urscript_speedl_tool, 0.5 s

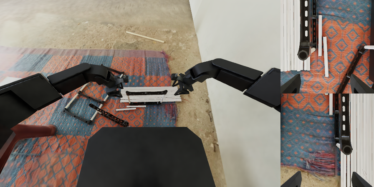R 215 468 293, -42 91 -3, 0 3 100, 61. L -119 476 282, 40 91 -3, 2 -5 -100, 61. Base. Camera 771, 0 87 49, 100 0 0

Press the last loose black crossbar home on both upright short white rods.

speedl(in_tool([0.004, -0.001, -0.001, 0.00, 0.00, -0.01]), a=5) # right
rq_move(96) # right
speedl(in_tool([-0.001, -0.001, -0.001, 0.01, -0.01, 0.00]), a=5) # left
rq_move(96) # left
set_base([0.000, 0.000, 0.000])
